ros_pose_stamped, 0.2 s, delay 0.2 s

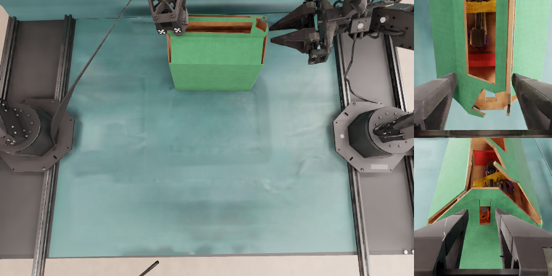R 201 -160 198, -1 97 -26, 100 1 -1, 23. L 211 59 224, -1 -19 -98, -100 0 1, 49. Camera -137 12 681, 19 -2 -98, 0 -100 2
right_pose: {position: {x: 0.2015, y: -0.1600, z: 0.1977}, orientation: {x: -0.558, y: -0.563, z: -0.426, w: 0.436}}
right_gripper: {position: 0.0234}
left_pose: {position: {x: 0.2112, y: 0.0585, z: 0.2241}, orientation: {x: 0.704, y: -0.704, z: 0.061, w: 0.071}}
left_gripper: {position: 0.0492}

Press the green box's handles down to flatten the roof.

right_pose: {position: {x: 0.2013, y: -0.1601, z: 0.1978}, orientation: {x: -0.558, y: -0.563, z: -0.426, w: 0.436}}
right_gripper: {position: 0.0230}
left_pose: {position: {x: 0.2110, y: 0.0589, z: 0.2165}, orientation: {x: 0.702, y: -0.705, z: 0.075, w: 0.070}}
left_gripper: {position: 0.0222}
